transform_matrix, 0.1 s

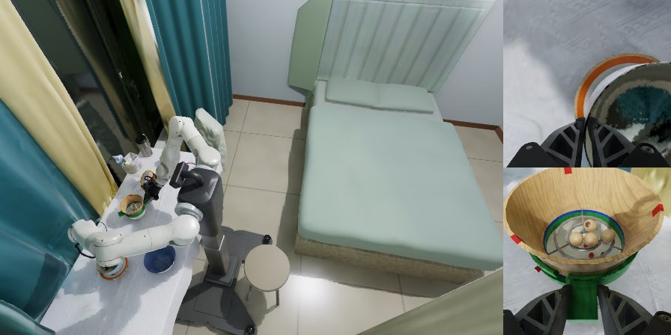R 431 -119 73, 54 49 -68, 67 -74 -1, 24. L 475 244 127, -8 -1 -100, -52 85 3, 3. Camera -374 658 1519, 10 -62 -78, -99 -16 0
right matrix: 0.508 0.674 0.536 0.431 0.458 -0.739 0.495 -0.119 0.730 -0.005 -0.684 0.073; gripper: 0.024
left matrix: -0.851 -0.520 -0.079 0.475 -0.521 0.854 -0.010 0.244 0.073 0.032 -0.997 0.127; gripper: 0.003

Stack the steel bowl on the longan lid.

right matrix: 0.508 0.674 0.536 0.431 0.458 -0.738 0.495 -0.119 0.730 -0.006 -0.684 0.073; gripper: 0.000
left matrix: -0.850 -0.521 -0.079 0.474 -0.522 0.853 -0.009 0.244 0.072 0.034 -0.997 0.123; gripper: 0.000
